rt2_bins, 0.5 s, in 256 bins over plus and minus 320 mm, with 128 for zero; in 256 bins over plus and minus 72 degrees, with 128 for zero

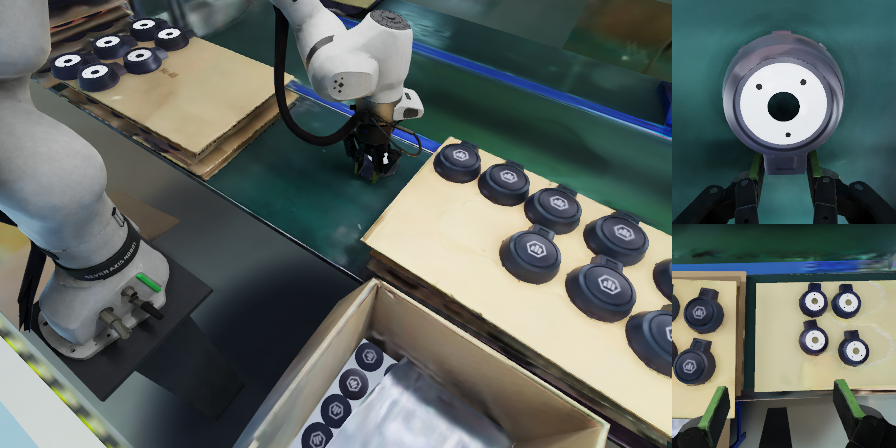R 350 -523 391, 49 -1 -87, 2 -100 2, 91. L 494 251 17, -2 1 -100, 0 -100 -1, 42. Camera -44 -21 626, 49 32 -81, 57 -82 2

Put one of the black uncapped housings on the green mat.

0 128 128 128 128 128 128 0 128 128 128 128 128 128 249
